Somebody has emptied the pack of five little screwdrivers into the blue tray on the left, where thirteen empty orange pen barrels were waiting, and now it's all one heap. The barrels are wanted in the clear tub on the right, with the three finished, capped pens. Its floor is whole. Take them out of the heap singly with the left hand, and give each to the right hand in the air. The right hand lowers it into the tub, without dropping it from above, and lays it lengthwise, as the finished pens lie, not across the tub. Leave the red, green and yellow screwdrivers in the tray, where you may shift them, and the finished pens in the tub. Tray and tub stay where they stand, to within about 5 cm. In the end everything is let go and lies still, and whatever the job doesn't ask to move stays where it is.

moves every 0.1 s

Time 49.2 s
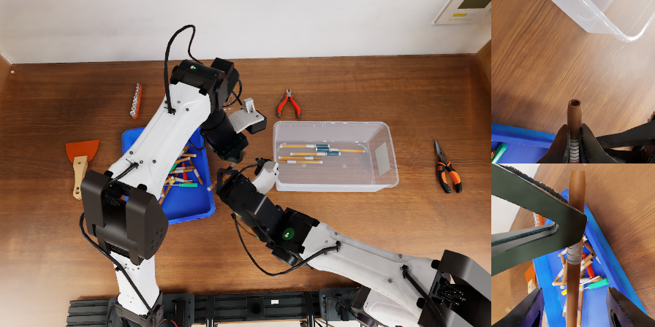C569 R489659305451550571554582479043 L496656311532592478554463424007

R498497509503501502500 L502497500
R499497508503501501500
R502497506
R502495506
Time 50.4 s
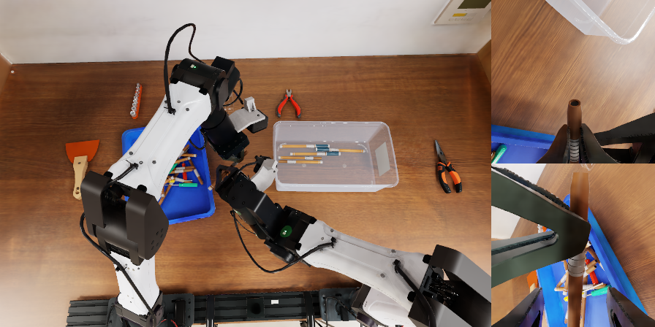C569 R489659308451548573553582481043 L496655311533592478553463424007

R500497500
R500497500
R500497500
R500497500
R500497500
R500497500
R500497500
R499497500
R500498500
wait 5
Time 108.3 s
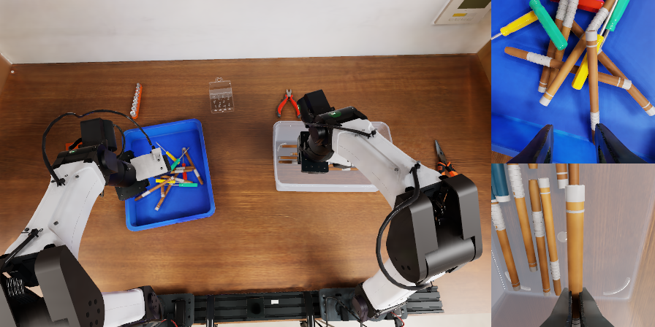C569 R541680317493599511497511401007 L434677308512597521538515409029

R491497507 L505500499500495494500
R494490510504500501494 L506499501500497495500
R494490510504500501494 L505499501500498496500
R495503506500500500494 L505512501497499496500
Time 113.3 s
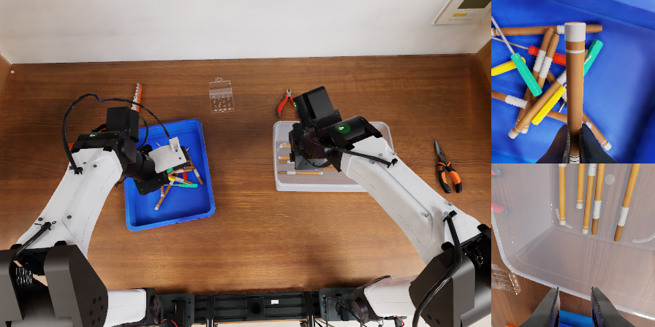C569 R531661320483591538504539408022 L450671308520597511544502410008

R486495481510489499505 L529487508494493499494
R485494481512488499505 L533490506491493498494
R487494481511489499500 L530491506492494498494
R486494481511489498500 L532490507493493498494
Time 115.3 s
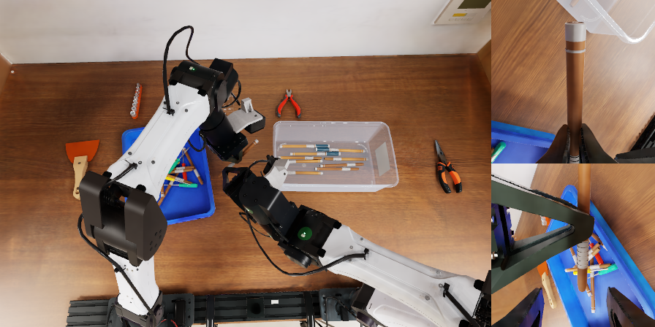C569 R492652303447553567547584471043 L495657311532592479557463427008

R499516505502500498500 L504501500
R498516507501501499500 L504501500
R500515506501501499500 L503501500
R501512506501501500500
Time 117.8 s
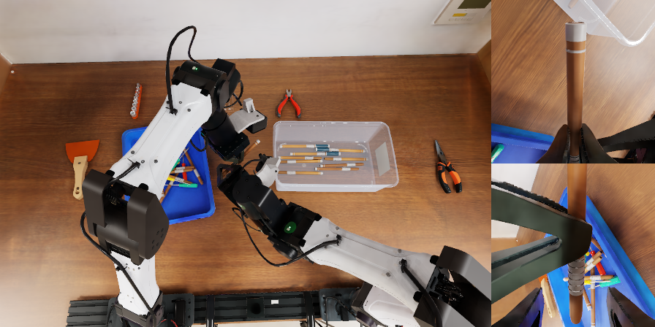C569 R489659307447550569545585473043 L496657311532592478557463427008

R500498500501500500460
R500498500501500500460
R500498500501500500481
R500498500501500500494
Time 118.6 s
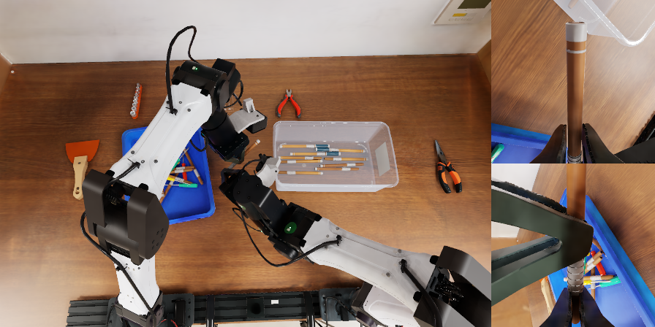C569 R489658307447549569545585474007 L496657311532592478557463427018

L500500500500500500512
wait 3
L497493501502499499500
L494486503504499498500
R507502502497503500494 L486482505508501499500
R514502504495505500494 L477477506512503499500
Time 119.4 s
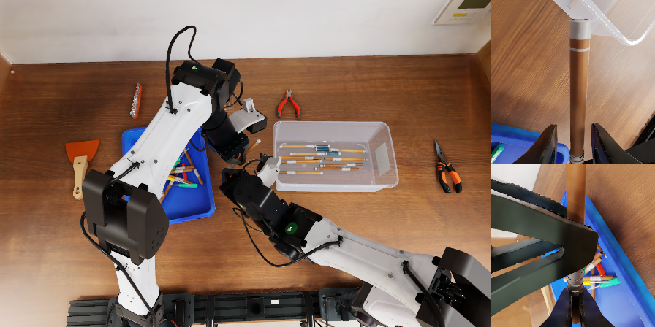C569 R490659307448550569546585473007 L496656312532592478556463426024

R527501507491509500494 L469481506515508501500
R536498510489512502494 L462488503515512504500
R531495510490511504494 L465498500512513507500
R530495510489511505494 L464505500511515508500
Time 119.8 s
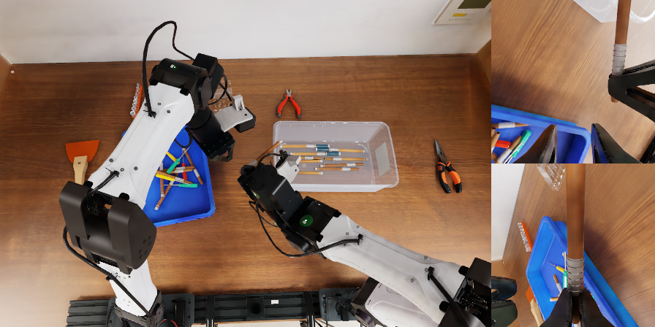C569 R501660309457558569545580461007 L489653313531594485550471419024

R532497509487512504494 L463507500512515509500
R529494510489511505494 L463504500512514508500
R527488512490512506494 L462502500512515509500
R529487513490512506494 L461503500512516509500
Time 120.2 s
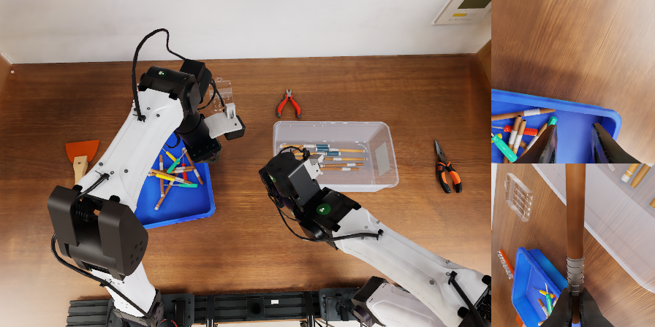C569 R516663311470570565540571442007 L479657314523597490538482409024

R527488513490511506494 L463504499511515509500
R527488513490511506494 L462504499511515509505
R529489513490512506494 L461504499512516509505
R527489513491511506494 L463503498511515509500
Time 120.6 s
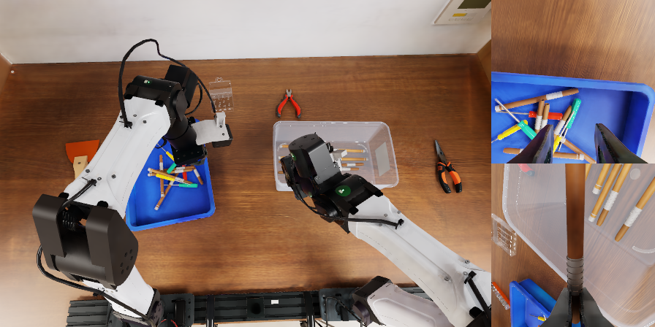C569 R530663313479578559531562428007 L470661315516599496525492404029

R528490513491511505494 L462504497510515510500
R529492513489512505494 L462505497511516510500
R527494513490511504494 L463505497510515509500
R528498514489511504494 L462504496510515510500
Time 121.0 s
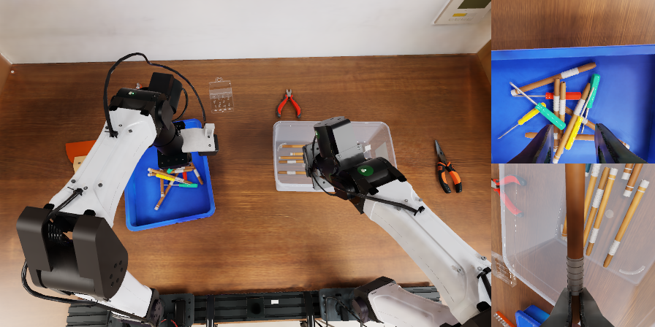C569 R542662315486584552520554418007 L461663316511599504512503401029

R531500513488512503494 L462504497510516510500
R529499514489511503494 L464504496509515510500
R525498513490510503494 L467503495508514510500
R521498512492508503494 L471503495507512509500
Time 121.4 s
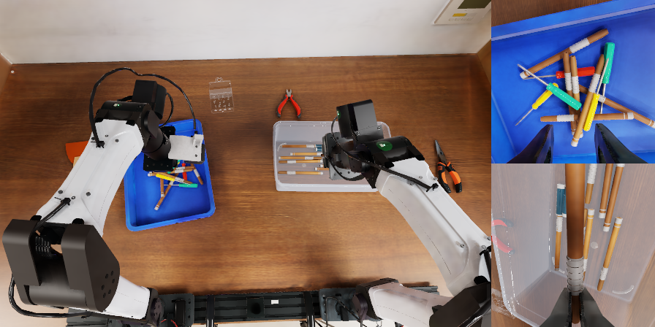C569 R554662317492590542508542410007 L453666317506599511497512401029

R518499511493507503494 L474502494506510508500
R514500510494506503494 L477501494505508507500
R510500509495504502494 L480500494504507506500
R507500508496503502494 L482499495504505505500
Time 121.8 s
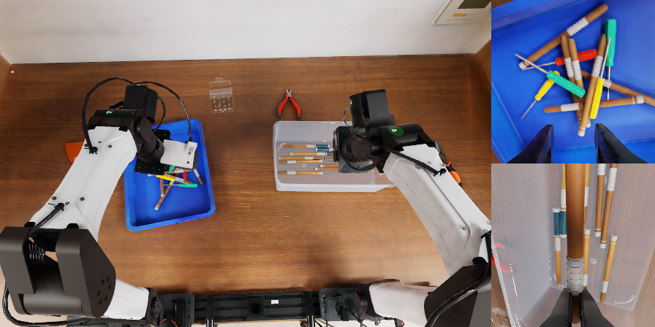C569 R559662318494593537502537407007 L449667317504599514489515402029

R506499507497503502494 L484499495504504505500
R506500507497503502494 L484498495504503505500
R506500507496503502494 L485498495504503505500
R506500507496502502494 L484498495504502505500
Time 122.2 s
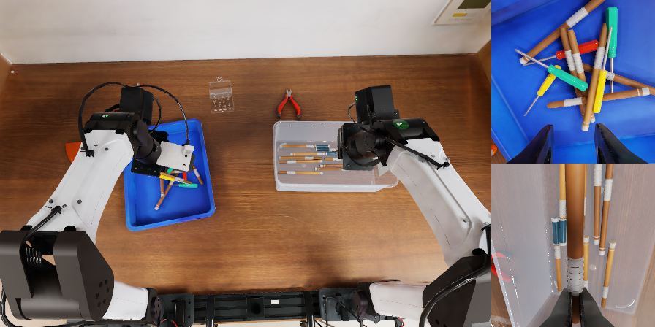C569 R562662319496594534498534406007 L447668318503598517484517403029

R505500507497502502494 L485499494503502504500
R503500506498501502494 L487498494502501504500
R500500505 L489497494502500504500
R499500505 L490497495502499503500
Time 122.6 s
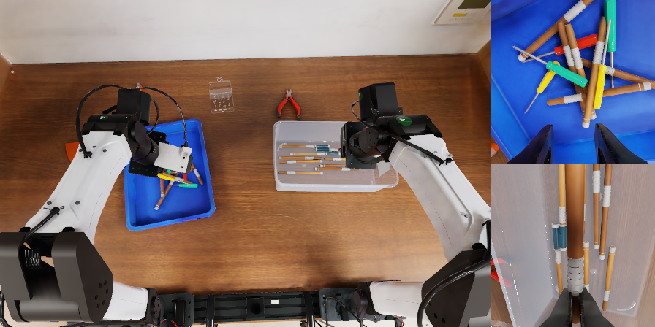C569 R564662319496594533497533406007 L446668318503598518482518403029

R498500505 L490497495502499503500
R498500505 L491497495502499503500
R498500504 L493497496502499503500
R499500503 L495499498
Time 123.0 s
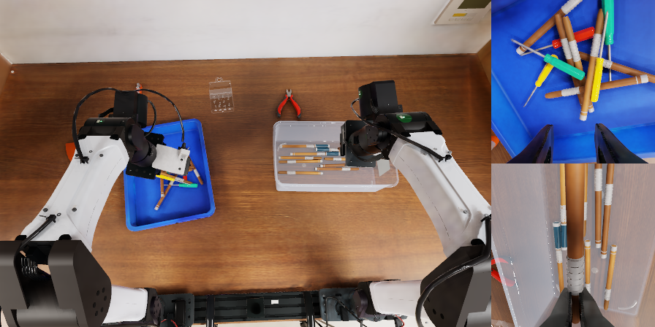C569 R563662320495595532497532405007 L444667317501598519482519404029

R499500502 L497500499
L498501499
hold
hold
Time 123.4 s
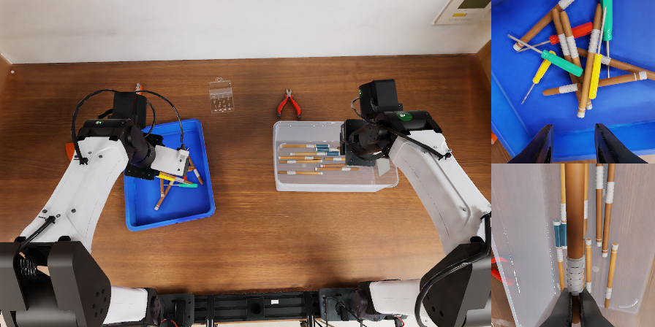C569 R563662320495595532496532405007 L443668316500598519482519403029

hold
hold
R500515499495500499494 L493505504500502505500
R500530498490500499494 L485510508499504510500
R500533497489500499494 L484512507498504511500
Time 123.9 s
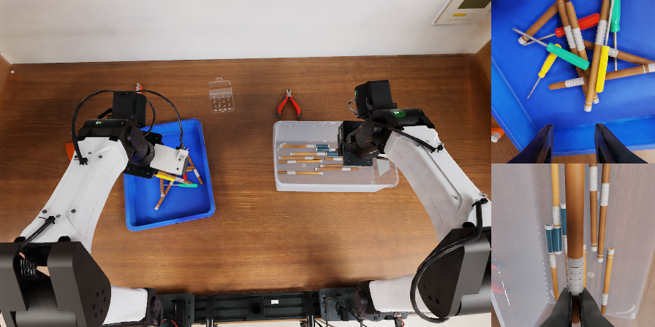C569 R563668320495597525497525403007 L442667318496597522479521404029

R501535495488500499494 L480517506496505514500
R501535494488500499494 L478521508495505516500
R501531494490500499494 L480520506494505514500
R501528493491500499494 L486529501491503509500
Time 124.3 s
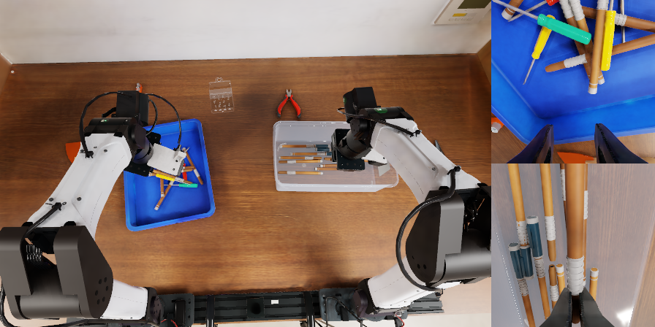C569 R563679318496599512497512401007 L436671321484596522472517405029

R501523493492500499494 L492533500490502505500
R501523492492500499494 L496536498490501503500
R501521493493500499494 L498533497490501502500
R500516494495500499494 L499528497492500501500
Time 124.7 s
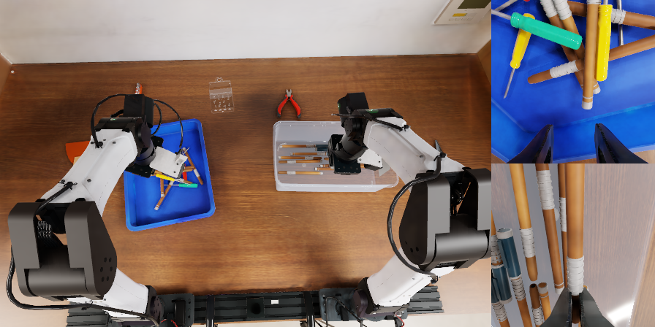C569 R563686316496600504497504400007 L435679321481597515471509405029

R500513495496500499494 L500524497492500501500
R500511495496500499494 L500521496493500500500
R500511495496500499494 L500520496493500500500
R500510496497500499494 L500519495493500500500
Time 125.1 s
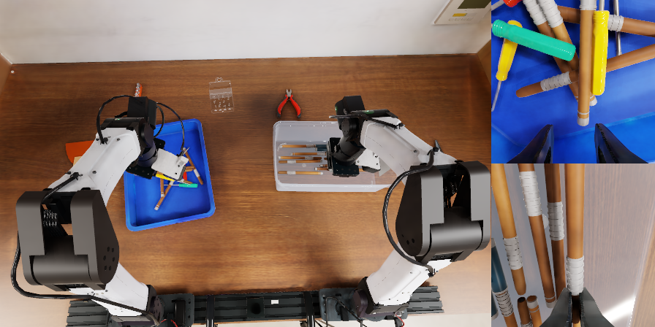C569 R564689315497600500497500400007 L435683321481598511471505405029

R500509497498500499494 L500519495493500500500
R500508497497500499494 L500519495494500500500
R500507496 L500516496494500500500
R500505498 L500514496495500500500
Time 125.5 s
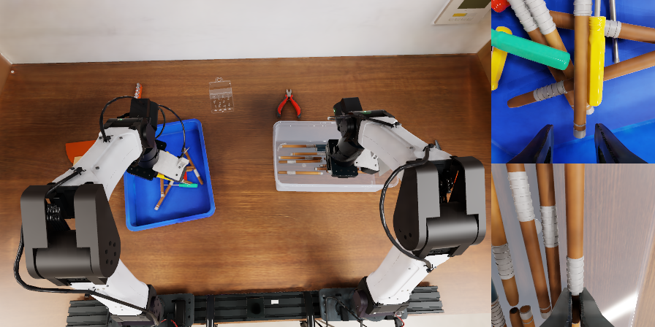C569 R564691315497600497497497400007 L435685320481598509471503404029

R500503499 L500513497496500500500
R500502499 L500511497496500500500
R500502499 L500511497496500500500
R500502498 L500511497496500500500
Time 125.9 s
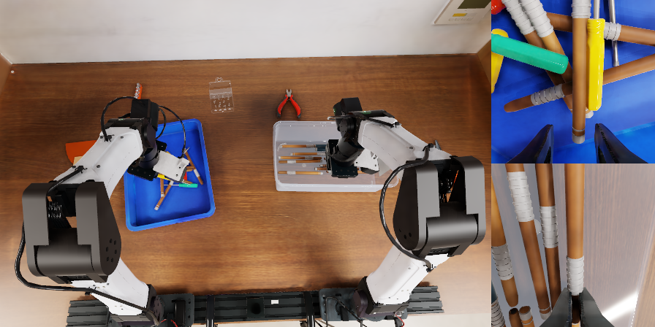C569 R564691315497600497497497400007 L435686320481598507471501404029

R500502498 L500509497497500500500
R501502498 L500504499
R501502498
R501502498
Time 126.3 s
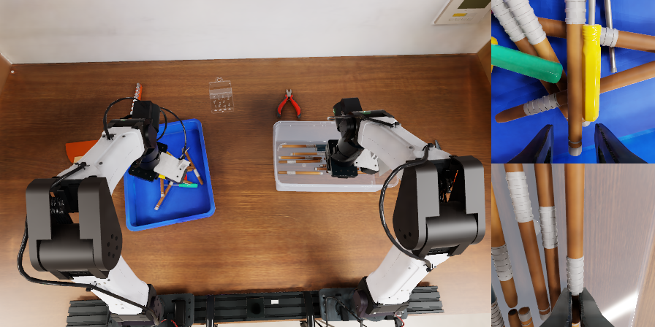C569 R564691314497600497497497400007 L435688319481598506471500404029

R501501498
R501501498
R501501498
R501501498
R500501498500500500514 L500500500500500500472
R500501498500500500512 L500500500500500500472
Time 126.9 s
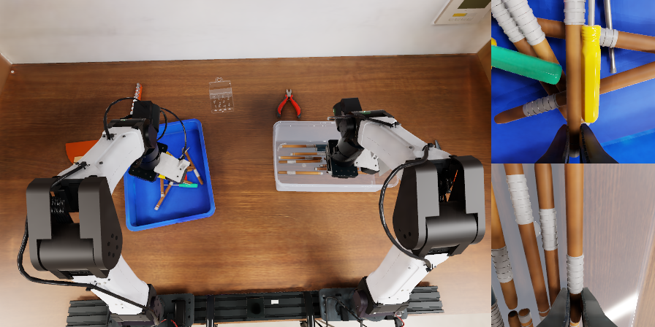C569 R564691314497600497497497400013 L435688319481598505471500404008

R500501498500500500508 L500500500500500500493
L500500500500500500494
L500500500500500500494
L500500500500500500494
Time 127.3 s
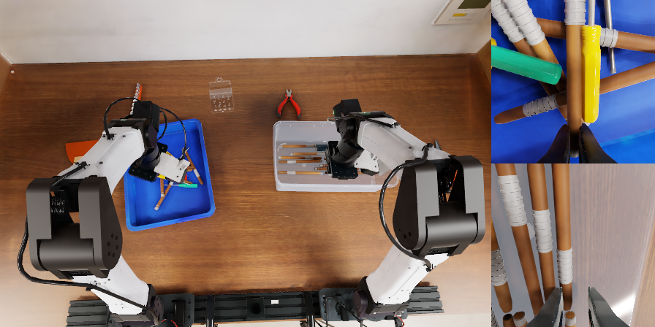C569 R564692314497600496497496400018 L435688319481598505471500404007

R500491503503500500500 L500492501502500500494
R500484505505500501500 L500483502504500500494
R499466510512500501500 L503469503507498499494
R498448515518500502500 L507455504511496498494
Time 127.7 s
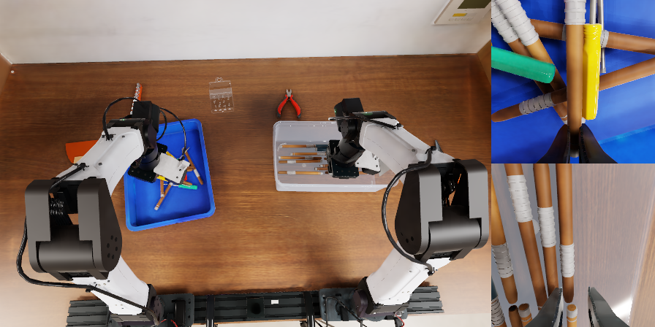C569 R564688315497600501497501400018 L435686318481598505471499404007

R498440516521500502500 L513453505511492497494
R497442513520500502500 L518459505509489495494
R497451508517499502500 L522469504506487494494
R490456503517497502500 L530474499502484491494
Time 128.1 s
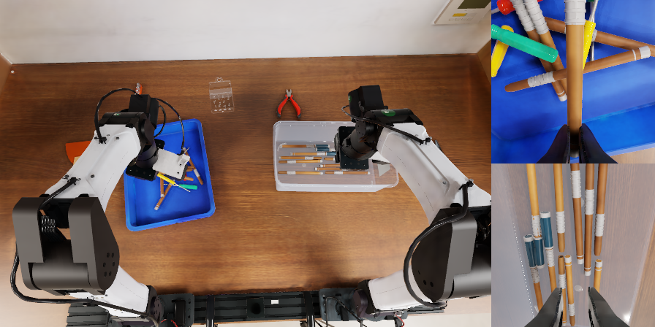C569 R564671319496598522497522402018 L437677316482598504481500402007

R482458499519494503500 L536474497501480488494
R483469497514494502500 L530479502503484489494
R476478492512492502506 L531482501502483489494
R468486489511489502506 L533482497500482488494
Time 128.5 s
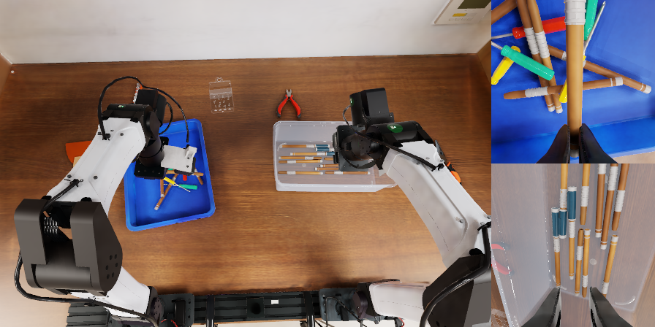C569 R557663318492593536503537407021 L444673312488599497497497400007

R469489488510489501500 L532484498500485489494
R468486488511489501500 L533485498500484489494
R465487487512488501500 L534485496498483488494
R468489487511489501500 L533486497498484489494
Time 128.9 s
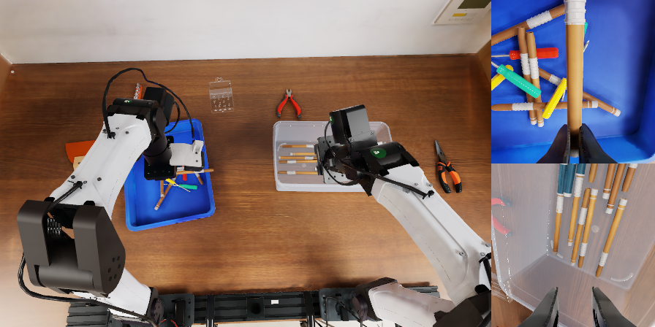C569 R547662315487589544514546412023 L450670309495600492510493401007

R468489486511488502507 L534486497498483488494
R466489485512488501507 L536486494496482488494
R468490486510489501500 L533487495496483488494
R468489486511489501505 L535487495497483488494
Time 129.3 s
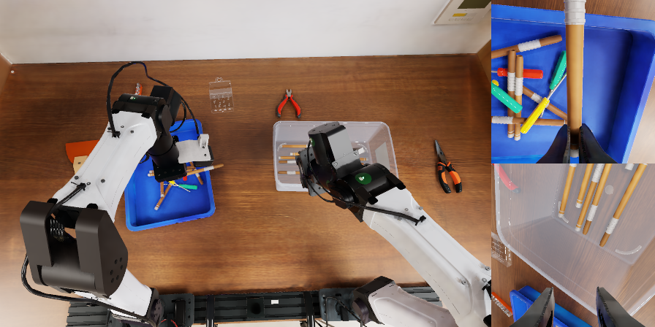C569 R534660311478582552526557422030 L458667306506599487527486405007

R466489487512488501505 L536486493496482487494
R470490487511489501500 L534486493496484488494
R469490486511489501500 L535484493496483488494
R467489486512488501500 L537482492496482487494
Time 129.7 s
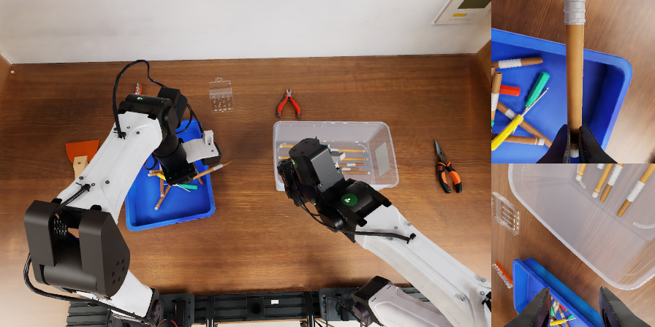C569 R523659307469575558535566433033 L466666303515597482540477411007

R470489487511489501500 L534482493497483488494
R470490486511489500508 L534480492496483488494
R467489486513487500508 L535478490496483487494
R470490487511488500500 L532478490497485488494
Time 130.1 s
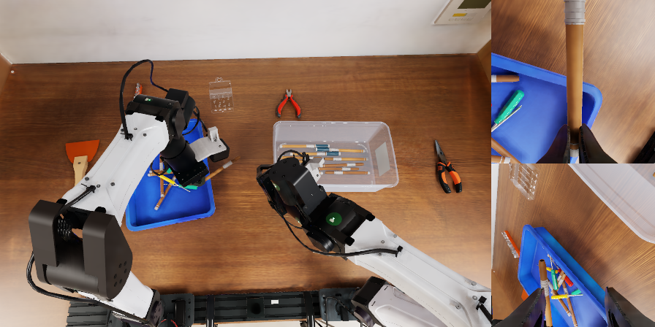C569 R510657304459568561542574447041 L474665300526594479552468421007

R470491488512488500500 L528479491498487489494
R467492488513488500500 L524481491499489491494
R473496489510490499500 L519485491499492492494
R476503496508492498505 L515487492500495494494
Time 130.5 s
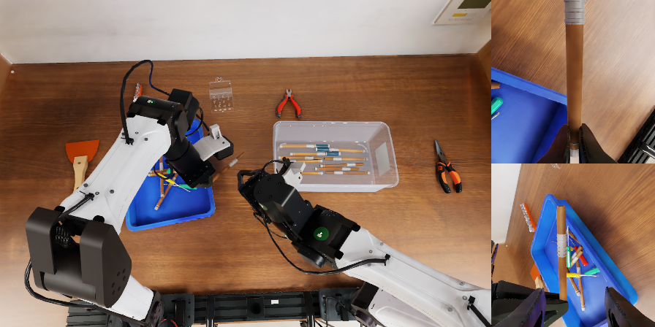C569 R500654301450558564545581461042 L478662299532592479558463427007

R477505503508494499505 L511489494501497495494
R481506503506495499500 L510490495502499495494
R486509504504497499500 L509490495502500495494
R489507507504499500500 L509489496502500495494
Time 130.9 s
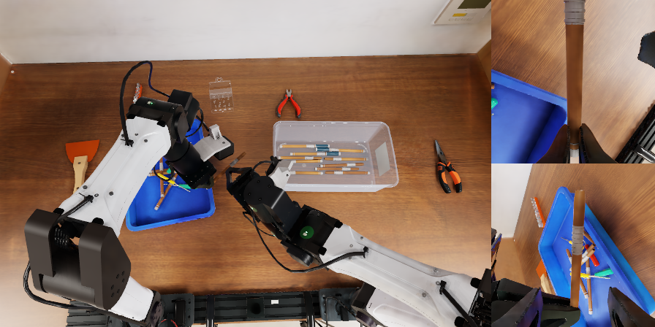C569 R494655304447553566544584468045 L479661298534592479559462429007

R490507507503499500500 L508491497502500496494
R492507505 L505495498
R493505505502499500500 L503498498
R494503505 L501500499
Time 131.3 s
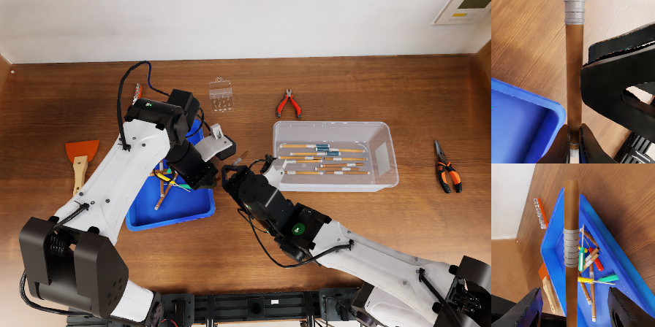C569 R491657306447551567543585469045 L481659297537591480558461428007

R494502505
R495503505502499500500
R493501506
R495500505
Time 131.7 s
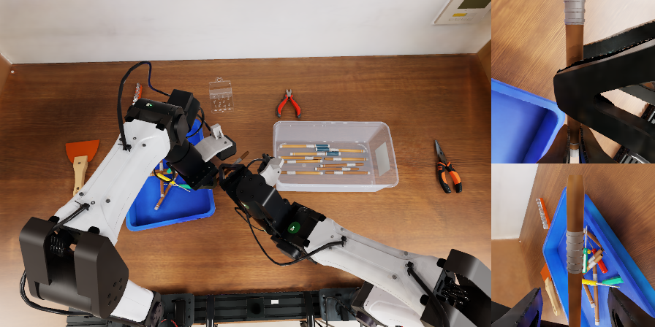C569 R490659307446550568542586470045 L481659297537591480558461428007

R497501503
R497497502
R497496502
R497497501
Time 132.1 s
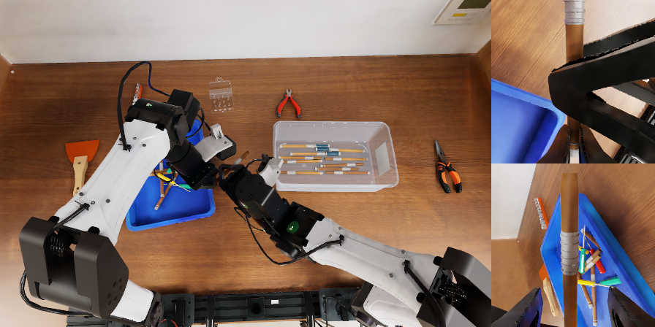C569 R489659307446550568542586470045 L481659297537591480558461428007

R497497501
R497497501
R497497501
R497497501
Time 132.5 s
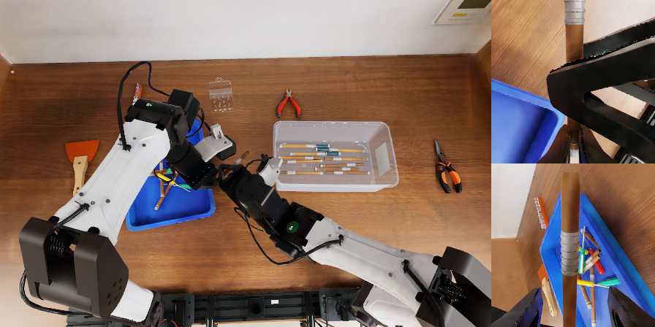C569 R489659307446550568543585471045 L481659297537591480558461428007

R497496501
R497496501
R497495501
R497496501
R498496501
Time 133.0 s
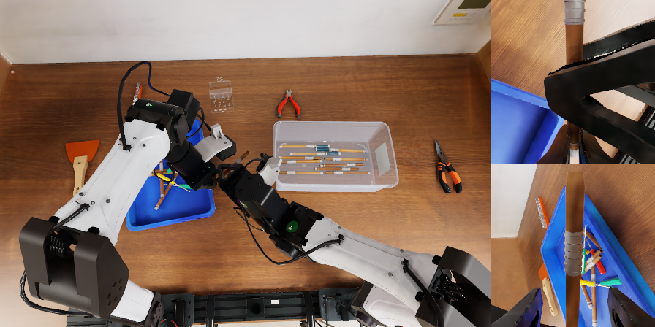C569 R489659307446550568543586472045 L481659297537591480558461428007

R499498500
hold
hold
R499499500500500501460
R499499500500501501460
